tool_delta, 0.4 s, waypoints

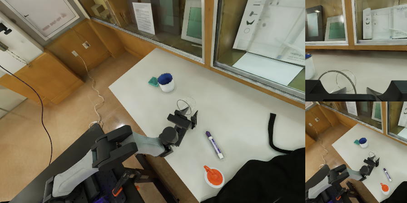R 13 574 300, 57 -8 82, 82 5 -57, 46. Camera 617, -28 79 55, 94 33 0

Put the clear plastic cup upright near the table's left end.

R497499503498499501501
